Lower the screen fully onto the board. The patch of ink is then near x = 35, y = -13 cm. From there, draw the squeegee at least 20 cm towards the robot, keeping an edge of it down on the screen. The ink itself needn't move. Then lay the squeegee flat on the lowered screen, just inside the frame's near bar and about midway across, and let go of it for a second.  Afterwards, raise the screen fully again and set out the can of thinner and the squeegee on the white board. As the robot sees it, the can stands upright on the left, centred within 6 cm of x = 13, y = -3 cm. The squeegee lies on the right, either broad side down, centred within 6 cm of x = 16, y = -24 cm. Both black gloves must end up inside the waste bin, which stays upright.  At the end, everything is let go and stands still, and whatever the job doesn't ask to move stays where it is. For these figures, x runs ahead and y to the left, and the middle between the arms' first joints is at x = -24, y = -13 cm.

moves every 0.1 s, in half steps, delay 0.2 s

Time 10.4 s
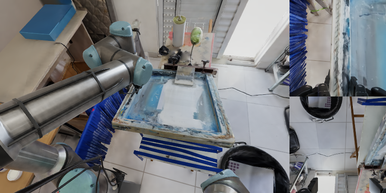C557 R600583301512587547403499526088 L463652351494599485598503481036

L494534484511500497490
L494534484513500497490
L494536484513500497490
L494540484513500497490
L494544482515498498490
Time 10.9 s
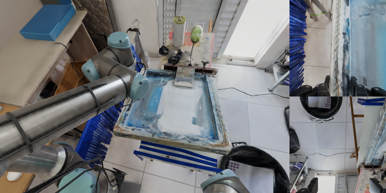C557 R600583301512587547403499526088 L462657349496600493598502481036

L495534486511498499490
L495536486511498497490
L495538486513500497490
L495542486513500497490
L495546486516500496490
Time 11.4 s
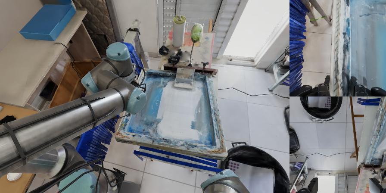C557 R600583301512587547403499526088 L462662347498600500598502481036

L495536488511500497490
L497538489511500497490
L497540489513500497490
L497544489513498497490
L497546489515498498490
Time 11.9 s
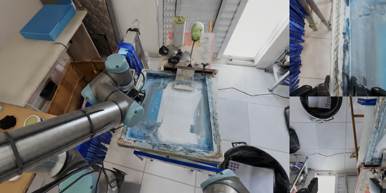C557 R600583301512587547403499526088 L461668346500600507598501481036

L496536491511498497490
L496538491511500497490
L496542493511500497490
L496546493513500497490
L496550493515500498490
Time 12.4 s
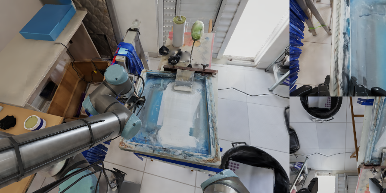C557 R600583301512587547403499526088 L461674345502599515598501482036

L498540493511500499490
L497536495511500499490
L497534495509500498490
L497530495509500498490
L497528495509500498490
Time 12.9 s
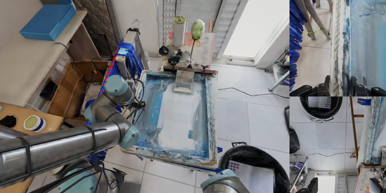C557 R600583301512587547403499526088 L461680344504598522598500481036

L497522495506498500517
L499516496502498499517
L499512498500498500517
L499508498500500500517
L500504498500500500514
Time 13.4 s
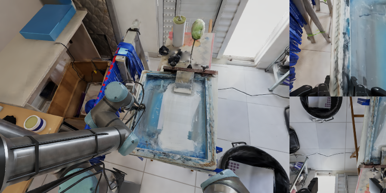C557 R600583301512587547403499526088 L461683344505597526598500481038

hold
hold
hold
hold
hold
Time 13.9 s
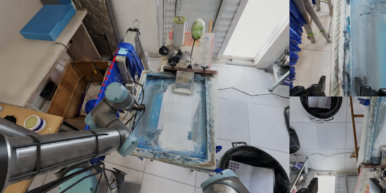C557 R600583301512587547403499526088 L460684343505597526598500481053

hold
hold
L499488498
L497478495
L498466491
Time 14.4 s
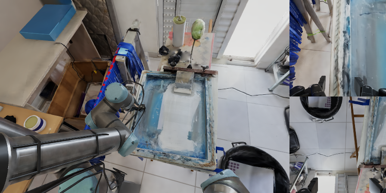C557 R600583301512587547403499526088 L460684343505597526598500482053

L498460491
L500456492
L499452489
L499452489
L499452489
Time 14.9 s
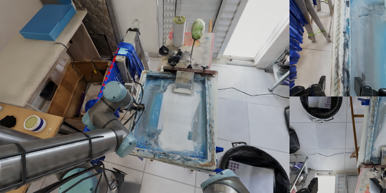C557 R600583301512587547403499526088 L460680342504597525598500482053

L500464494
L501474496
L502484499
L502490500
L502494500
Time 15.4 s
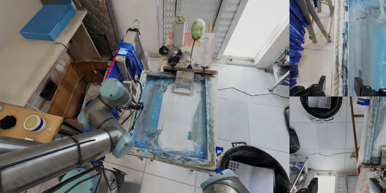C557 R600583301512587547403499526088 L460674340504597525598500482053

L502496500
hold
hold
hold
hold
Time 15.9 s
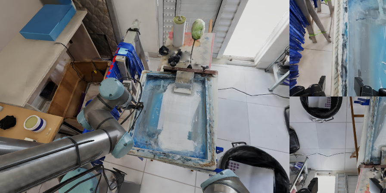C557 R600583301512587547403499526088 L460673340505597526598500482053

hold
R502498507
R511494523500498500500
R520490552499496498500
R530486592499494498500
